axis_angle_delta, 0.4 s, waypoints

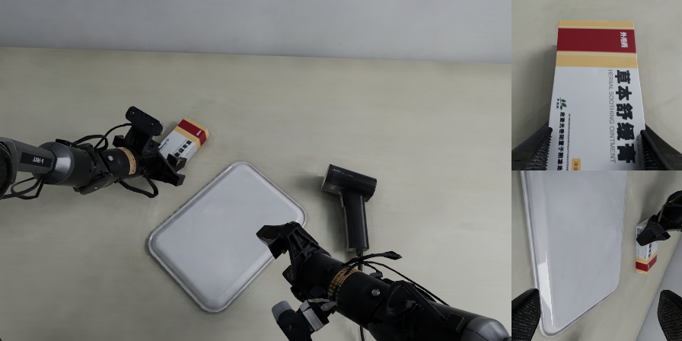R 204 -41 121, 49 61 -63, 39 49 78, 86. L 427 193 19, 61 -35 -71, -50 -87 0, 54. Camera 13 -21 704, 50 4 -87, 9 -100 0

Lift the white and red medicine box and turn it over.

right position: 1.6 -0.1 0.1; rotation: 0.31 0.55 -0.77 9.4; gripper: 8.6
left position: 1.0 0.5 4.6; rotation: -0.22 -0.16 0.96 4.2; gripper: 4.8
